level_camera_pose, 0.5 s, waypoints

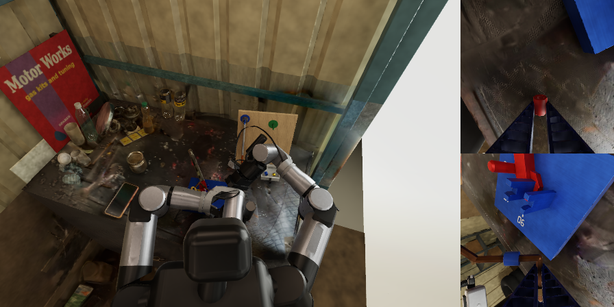R -18 940 519, -61 77 -20, 73 64 25, 7. L -14 1019 391, -14 99 11, 59 0 81, 17. Camera 1040, 0 78 63, 100 0 0
R496735380439577480573564525007 L496755348486599511559500581017

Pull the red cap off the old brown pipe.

R496735380439577480573564525000 L496756348486599510559500581032
